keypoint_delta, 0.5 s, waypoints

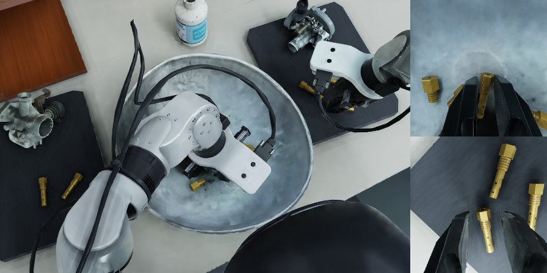R 210 655 322, -32 94 11, 36 1 93, 28. L 42 673 202, 34 93 -13, -65 13 -75, 12. Camera 690, 0 93 37, 100 0 0

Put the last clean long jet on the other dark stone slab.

R467404471493499506499496514 L426410505520496522495501510
